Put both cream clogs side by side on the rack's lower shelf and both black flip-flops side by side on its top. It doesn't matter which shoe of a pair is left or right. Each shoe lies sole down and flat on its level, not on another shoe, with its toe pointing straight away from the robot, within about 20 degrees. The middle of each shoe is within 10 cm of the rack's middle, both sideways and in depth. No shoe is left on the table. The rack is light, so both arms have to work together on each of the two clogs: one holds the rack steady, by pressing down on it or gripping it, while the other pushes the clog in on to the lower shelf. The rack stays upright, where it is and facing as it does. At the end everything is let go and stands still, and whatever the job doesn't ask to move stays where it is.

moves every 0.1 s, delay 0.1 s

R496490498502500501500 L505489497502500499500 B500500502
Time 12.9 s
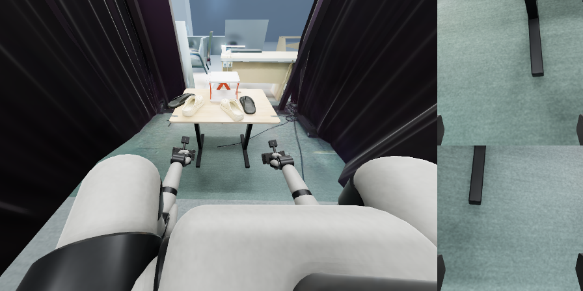C546 R586657382513569572598480502089e575601266 L444652387487564575597522498089e454600268

R491480495504500501500 L509476494504500499500
R484464492507499502500 L516461489507501497500
R483457488507500502500 L517454484509500497500
R481452486508500503500 L519451481510500497500
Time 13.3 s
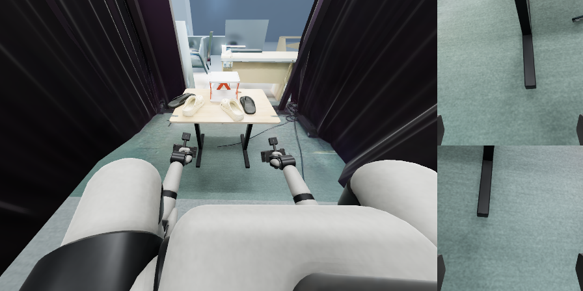C546 R581647381510563577598482502089e575603261 L449640385490558581598519498089e455602263

R481452485509500503500e487510476 L519451481509500497500e512510475
R482452485509500502500e485510478 L519451481509501497500e515509478
R481453485509500503500 L520449483509500496500
R479451486509500503500 L522449483509501496500
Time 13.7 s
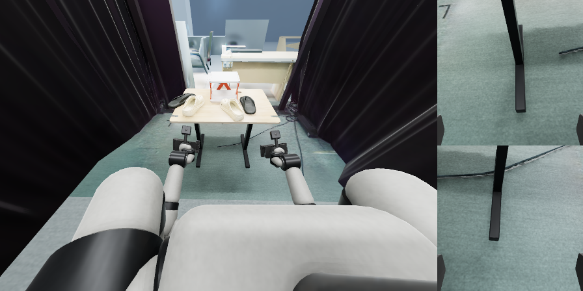C546 R573623375506551586599486501089e572606252 L457616377493546589599514500089e458606253

R480451487509500503500 L522447484510501496500
R478451487509499504500 L522448483510500497500
R479450487509500504500e483495489 L522448483510500496500
R478450487509500504500e500481488 L522450489512501496500e460468494
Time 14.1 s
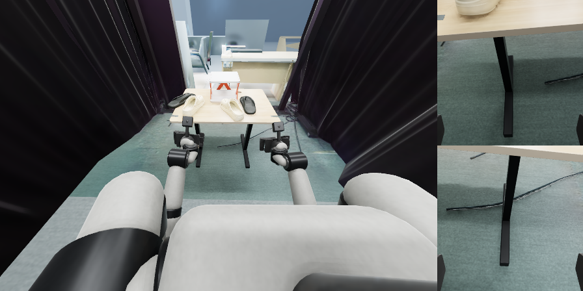C546 R565603370504538592600490500089e570605247 L468596371497533594600505501089e458605249

R487469491505500502500 L509467492506501501500
R497484497 L504480494501500501500
R492473494504500500500 L508471494506500499500
R491479494e484475486 L509475492504500499500
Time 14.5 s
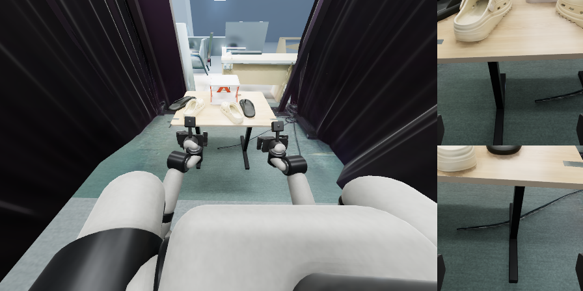C545 R560602374503533594600493499089e567606249 L470593376499524597600505500089e450603253

R495484496e481477488 L503484491
R492472494504500502500 L507474492504500500500
R492476495503500502500 L508475492503500500500
R494484497 L505483493
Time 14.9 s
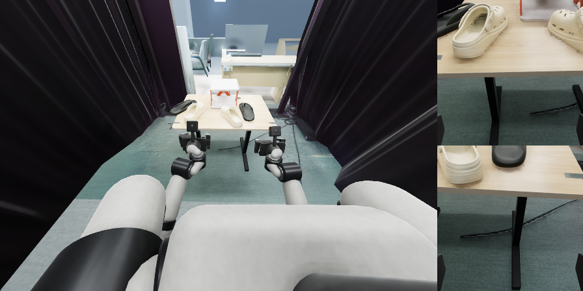C546 R557603362502529596600494500089e563607235 L473594363500520598600503499089e451604239

R493471495504501501500e484477490 L507473493505499499500
R493477495503501501500e481475488 L507473491503499499500
R485464492506499504500 L511464494505501498500
R491471495505500502500 L504470496502500499500
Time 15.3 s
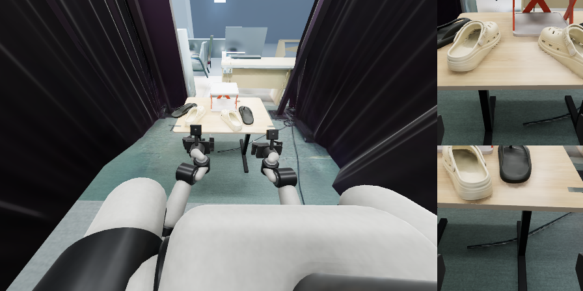C546 R555605363501522597600496500089e561609234 L478597363500516599600501500089e455606239

R487464492506500502500 L509459497505501498500
R488453498507500502500e532477509 L504456516502502499500
R485445504507498503500e528477515 L499454534498504500500
R494451519505497499500 L493459538499503500500
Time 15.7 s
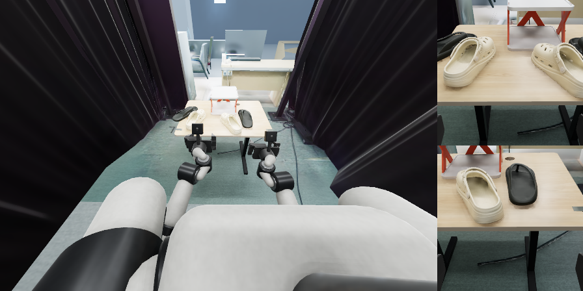C545 R549600363500516599600500500089e561609234 L479592368503514599600500497089e454606242

R500466524500497500500 L497472528499503500500e517494529
R502476524498497500500e485500529 L499486518498503500500e522501518
R503483520e483501523 L497491515
R503491511 L497493509
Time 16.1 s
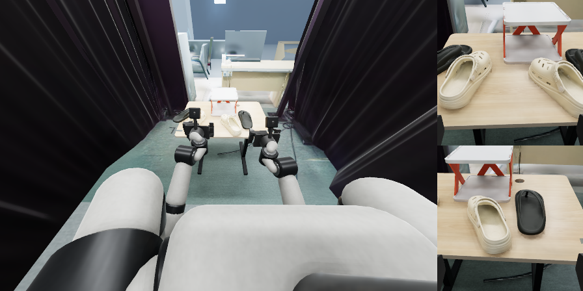C546 R549595366497513599600500503089e561614239 L479591375509516598600499491089e458612251

R504494510499500500500 L498495504
R504495511498499499500 Le514503499
R503493511e491500514 Le517504499
R501493509e489500511
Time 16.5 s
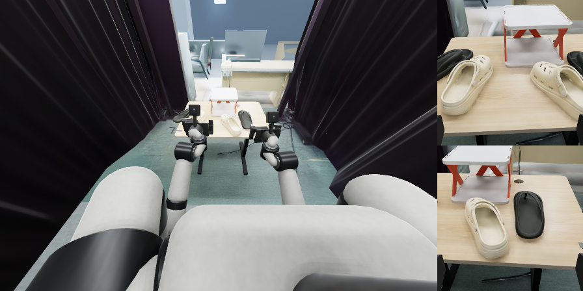C546 R550592370496514599600500504089e559614244 L478589377509515598600500491089e460612253

R503495508
R503497508498500500500
R503496508
R502495507 Le513502499
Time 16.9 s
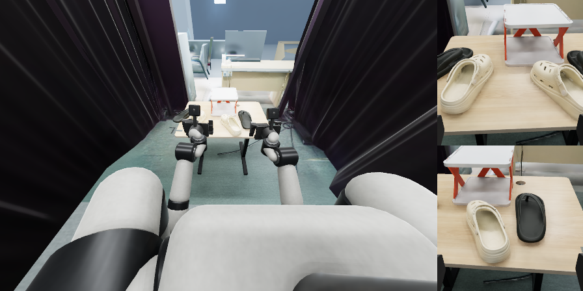C546 R551591373496515599600500504089e557614247 L478590377509516598600500491089e462613253

R501497504 Le514502499
R502499502 L501498500
hold
hold
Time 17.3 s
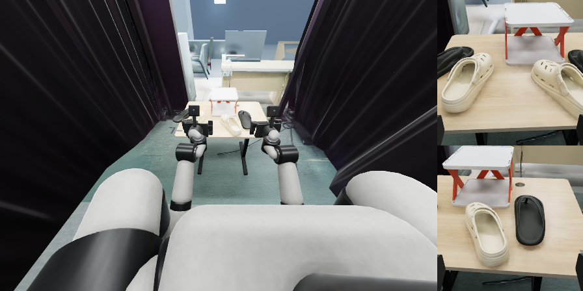C546 R551590374496515599600500504089e557614249 L478590377509516598600500491089e465613252

hold
hold
hold
hold
hold
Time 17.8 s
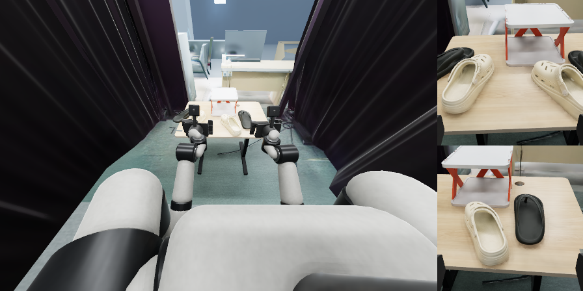C546 R552590374496515599600500504089e557614249 L478590377509516598600500491089e465613252

hold
hold
R498511494499496500500 L505502505498504501460
R498524488498493500500 L510505510496508501460
R498534482497492499500 L514505515495510502460
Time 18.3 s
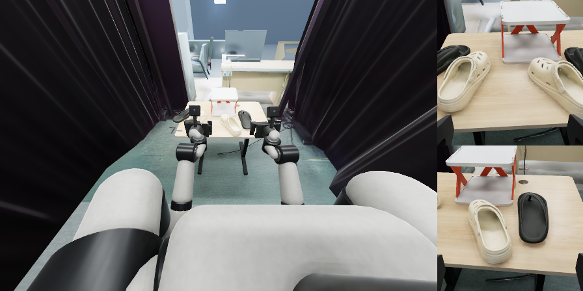C546 R551594373491517598600501509089e558614246 L481591378514518597599500486056e464613254

R497535480497492498500 L515506517495511503460
R496531481498492498500 L515506516495511503460
R497530479498492499500 L514506516495511502475
R496530477498492499500e518496472 L514506517495511502495
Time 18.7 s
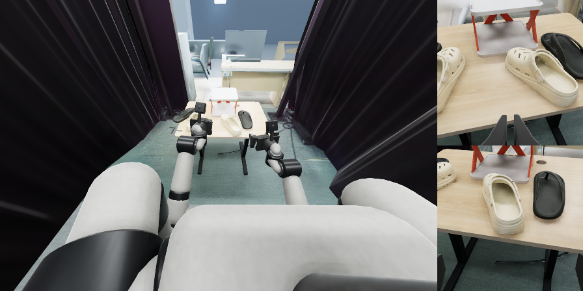C546 R550606366482521596598500518089e562614236 L487594383526525593596502473002e461610260

R496529476498492499500e519494473 L514506517495511503500
R495527475498493499500 L514506517495511503500
R496527473499494499500 L515506517495512502500
R495526473499495499500 L514506516495511502500
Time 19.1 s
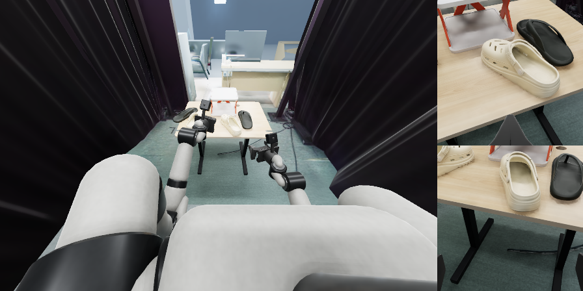C546 R548618356472523593596500529089e567612225 L494597390541533585590502456000e457606270

R495525472499496499500 L514505516495511503500
R494524470499496499500e514489474 L516505516495512503500
R496524470498496499500e517487475 L515505516495511502500
R497524469498496499500 L514504516495510502500
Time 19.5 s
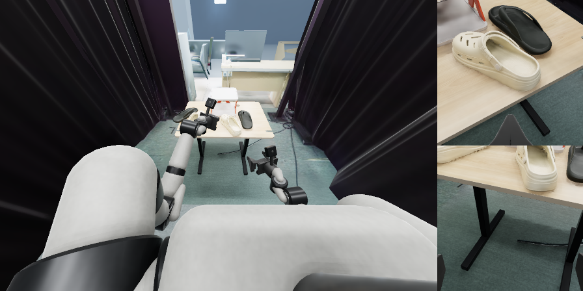C546 R546626347467524591594500534089e569610216 L500601395551541576583501444000e454600277

R497522470499496499500 L513503515496510502500
R495521472499496500500 L511500513497508502500
R496514480e518488490 L506498510498505501500
R497509484499498499500e522488495 L503498505
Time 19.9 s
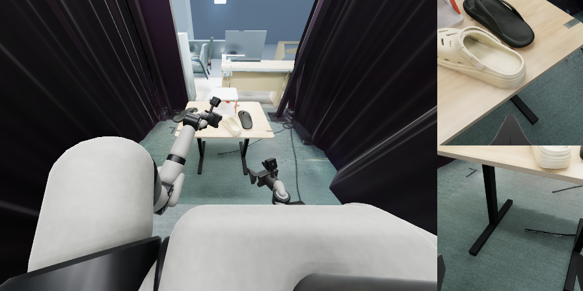C546 R545634337464526590593500538089e572606208 L505604399558547567575500434000e453594285

R497508486 L500498503
R496507487 L500498502
R497507488500499500500e516490498 L500498502
R499506490e522489502 L500498501
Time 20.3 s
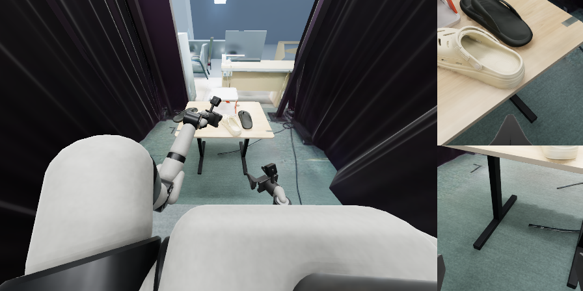C546 R545637332462527589592500539089e577603206 L505604400559547566575500434000e453593286

R497505491 L500498501
R496503492500498500500 L500498501
R497503492e517491504 L500498501
R497504491e521489506
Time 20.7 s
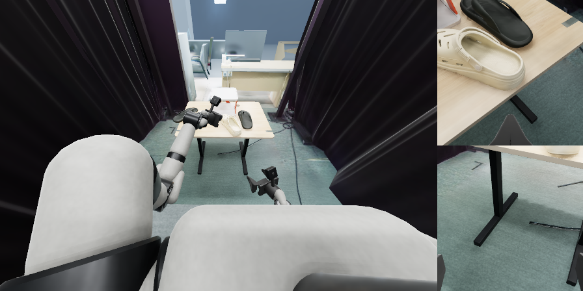C546 R545639329461527588592499540089e583600206 L505603400559547566575500433000e453593286

R497504494
R497499498
R498498499e506496503
R498498498e506496503
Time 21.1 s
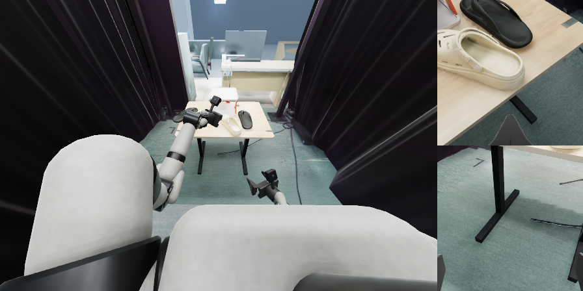C546 R545641328461528588591499541089e587598207 L505603400559547566575500433000e453593286

R498498499
R498499499
R498499499
hold
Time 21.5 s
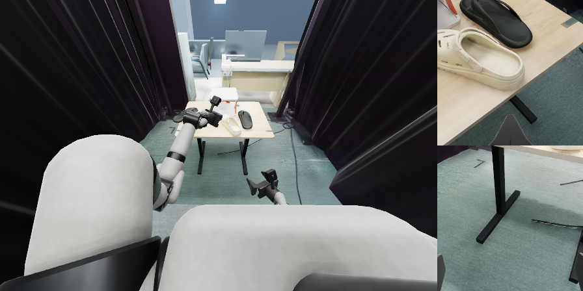C546 R544641328461527588591500541089e588598208 L505603400559547566575500433000e453593286

hold
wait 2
B505501500
B510501500
B515501500
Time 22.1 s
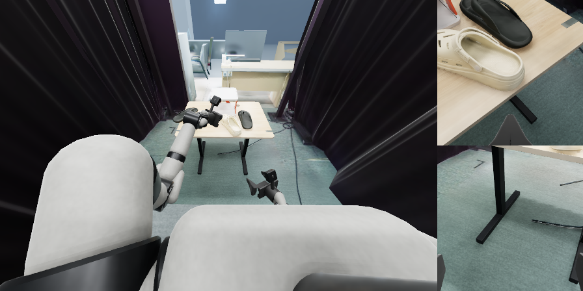C546 R544641328461527588591499541089e588598209 L505603400559547566575500433000e453593287

B518501500
B519501500
B520502500
B520502500
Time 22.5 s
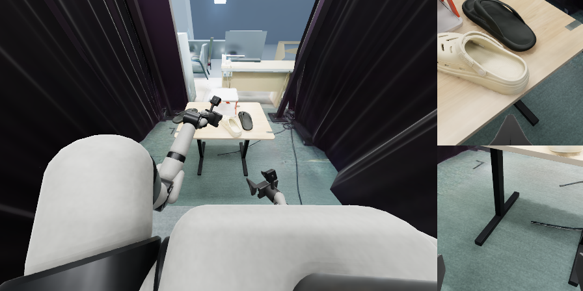C546 R547638333458527587590499543089e594596214 L506601404557547567576500435000e457590289

B520502500
B519502500
B519502500
B519502500
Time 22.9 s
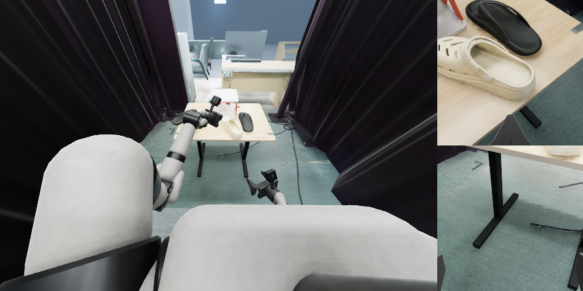C546 R544638331459527587591499542089e590596212 L504601402558547567576500435000e454590288

B519502500
B519502500
B519502500
B519502500
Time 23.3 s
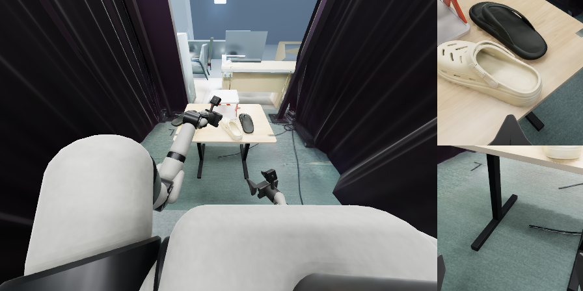C546 R546637333457527586589499545089e595595215 L504600404556547568577500437000e457590288

B519502500
B519502500
B520502500
B520502500
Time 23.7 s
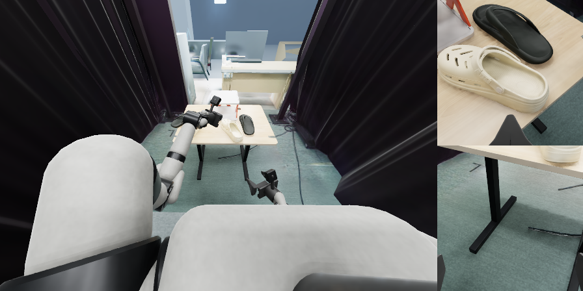C546 R545637328458527587590499543089e592594209 L505599399557547567576500435000e456589284

B520502500
B519502500
B519502500
B519502500
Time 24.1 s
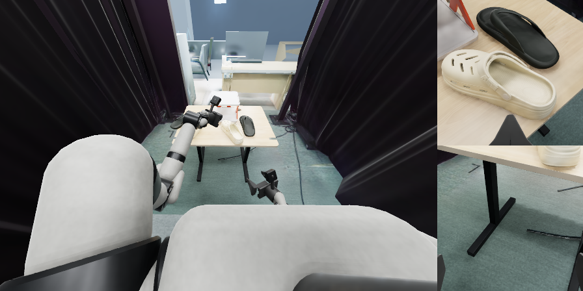C546 R548642330459527587590499543089e594599211 L508604402558547567576500435000e458594287

B519502500
B519502500
B519502500
B519502500
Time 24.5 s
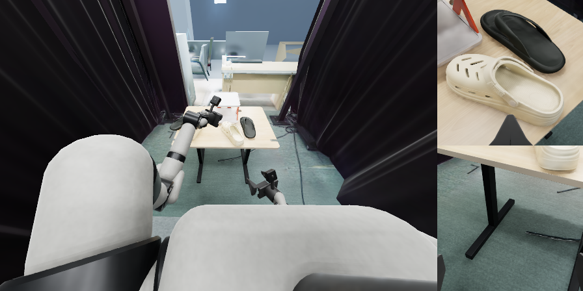C547 R545639331459527587590499543089e591597213 L504602403557547567576500435000e455592288

B519502500
B519503500
B520503500
B520502500
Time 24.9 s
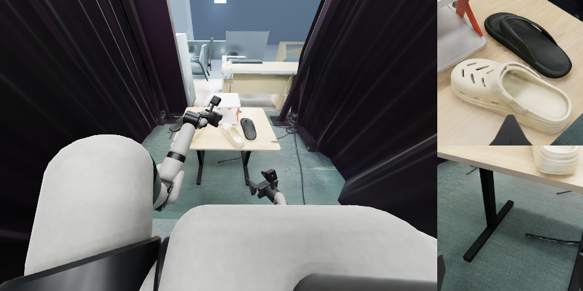C545 R541636329459527587590499543089e588593210 L501598400557547567576500435000e452588285

B520502500
B519502500
B519502500
B519502500
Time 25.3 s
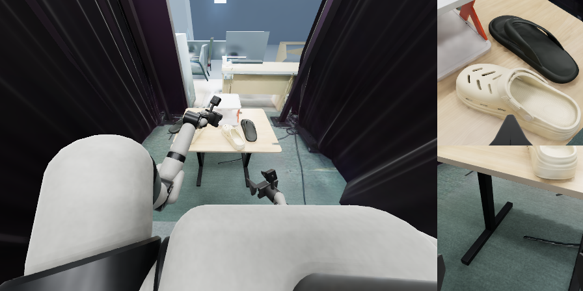C546 R545637331458527587590499544089e593594212 L504600402557547567577500436000e456589287

B519502500
B519502500
B519502500
B519502500
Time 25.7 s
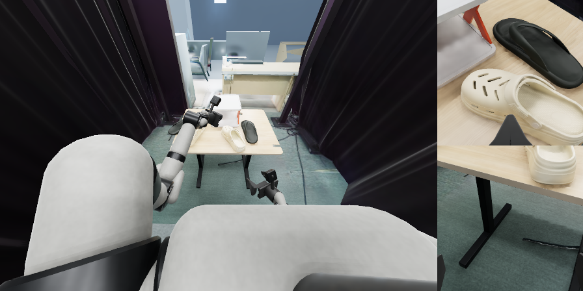C546 R540642333459527587590499543089e586599214 L500604405558547567576500435000e450594290

B519502500
B519502500
B519502500
B520502500
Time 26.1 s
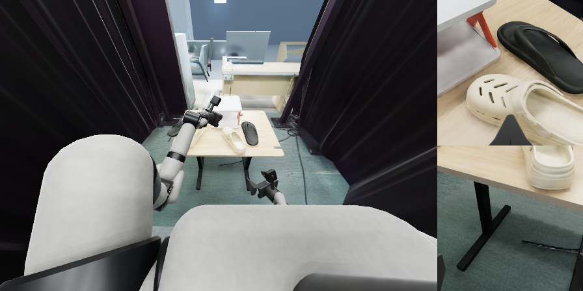C546 R544640331458527587590499544089e591597212 L503602402557547568577500436000e454592286

B520502500
B520502500
B519502500
B519502500
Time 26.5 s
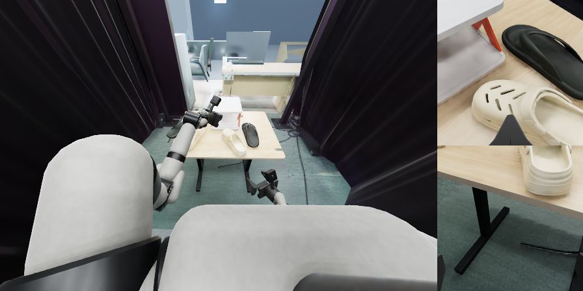C546 R545639331460527587591499542089e590596212 L505602403558547566575500434000e454591289

B519502500
B519502500
B519502500
B519502500
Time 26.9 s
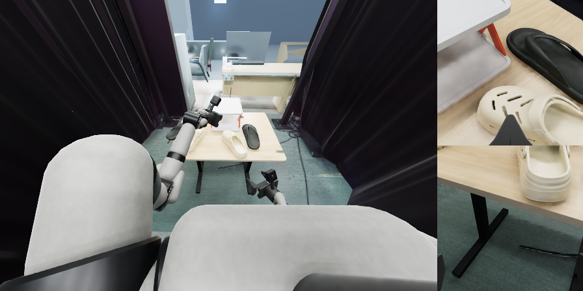C546 R546637333457527586589499545089e595594216 L504600404556547568578500437000e457589288

B519502500
B519502500
B519502500
B519502500
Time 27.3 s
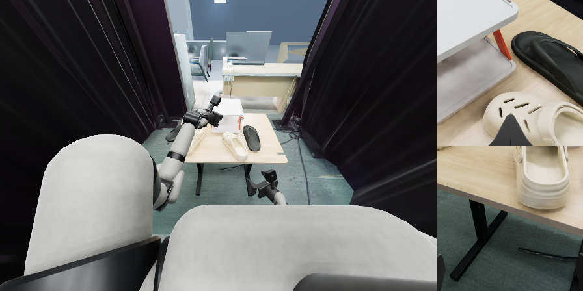C546 R546638331459527587590499543089e592595212 L506601402557547567576500435000e456590287

B519503500
B520503500
B520502500
B520502500
